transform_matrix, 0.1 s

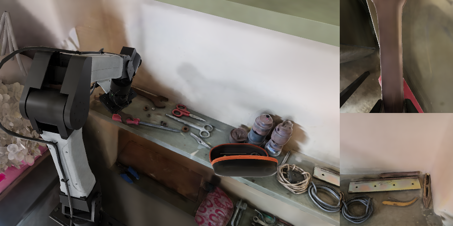R 276 -352 761, 84 2 -54, 0 -100 -2, 98. L 323 452 519, 12 36 -92, 97 -24 3, 16. Camera -118 8 1149, 60 32 -74, 48 -88 1
right matrix: 0.538 0.005 0.843 0.276 -0.015 -1.000 0.015 -0.352 0.843 -0.020 -0.537 0.761; gripper: 0.098
left matrix: 0.209 0.971 0.120 0.323 0.901 -0.239 0.362 0.452 0.380 0.032 -0.924 0.519; gripper: 0.016

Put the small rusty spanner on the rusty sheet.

right matrix: 0.538 0.005 0.843 0.276 -0.015 -1.000 0.015 -0.352 0.843 -0.021 -0.537 0.761
left matrix: 0.113 0.976 0.188 0.288 0.894 -0.182 0.409 0.440 0.434 0.122 -0.893 0.511; gripper: 0.000
